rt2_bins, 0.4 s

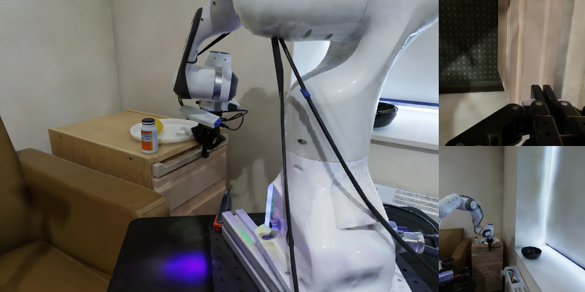R 656 141 -2, 11 13 -99, 62 77 17, 2. Camera -412 173 412, 94 -7 -34, -7 -100 0

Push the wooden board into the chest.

0 111 106 171 128 129 128 73
